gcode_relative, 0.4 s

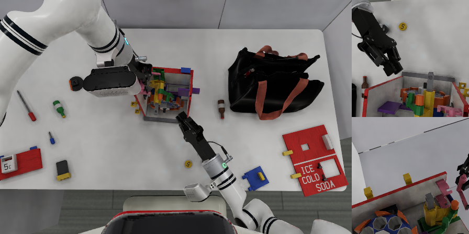R 329 -27 164, 82 56 12, 6 -29 96, 17. L 402 77 260, 0 -19 -98, 1 98 -19, 11. Camera 147 -11 866, 25 0 -97, -1 -100 0

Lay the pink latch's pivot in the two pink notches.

T1 G91 G1 X0.0 Y0.0 Z0.0 A0.0 B0.0 C0.0 S16.3
T2 G91 G1 X2.9 Y-7.1 Z-6.8 A-0.4 B0.0 C-3.7 S0.0
